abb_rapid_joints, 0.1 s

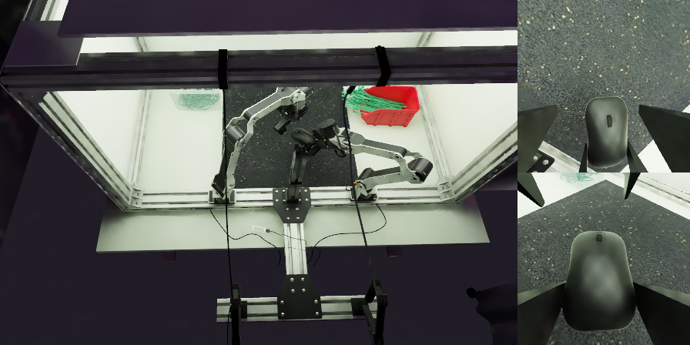R joints 50 59 31 -16 4 3, 203 -72 139, 50 50 -71, 71 -71 0, 63. L joints -49 107 100 -75 -1 -94, 250 3 185, 9 -10 -99, 69 -71 13, 87. Camera -579 154 1389, 46 -1 -89, -2 -100 0
T_ROB_R: MoveAbsJ [50.4,59.1,31.0,-15.9,4.2,3.4], vmax, fine, tool0;
T_ROB_R: g_MoveTo 63.3;
T_ROB_L: MoveAbsJ [-49.0,107.4,100.2,-74.6,-0.6,-93.6], vmax, fine, tool0;
T_ROB_L: g_MoveTo 87.2;

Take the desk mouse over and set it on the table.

T_ROB_R: MoveAbsJ [41.5,54.5,28.5,-17.5,-0.2,-1.3], vmax, fine, tool0;
T_ROB_R: g_MoveTo 23.0;
T_ROB_L: MoveAbsJ [-46.9,101.9,95.8,-72.6,-0.6,-92.0], vmax, fine, tool0;
T_ROB_L: g_MoveTo 87.8;
